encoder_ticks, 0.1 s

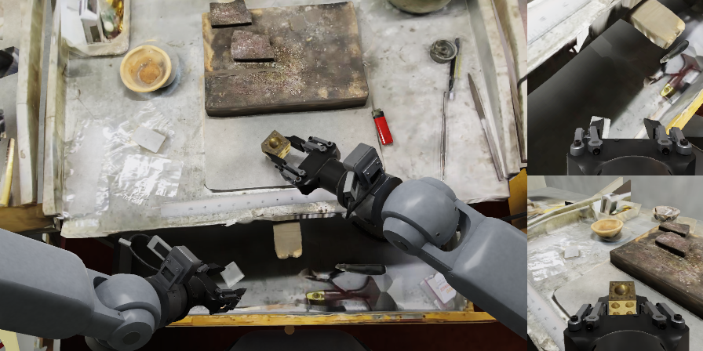R joints -43 47 -21 112 43 -29 0, 466 21 41, 58 65 -50, 74 -67 -1, 36. L joints 151 46 -53 -122 -92 -6 -29, 260 112 -101, 24 -40 -89, -69 -71 14, 58. Camera 142 -3 851, 32 5 -95, -2 -100 -6
1561,2584,1813,3327,2542,1715,2051,36,3769,2574,1445,655,996,1980,1722,58

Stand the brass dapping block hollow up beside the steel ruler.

1573,2588,1781,3299,2533,1746,2058,0,3794,2667,1455,736,1006,2055,1716,58
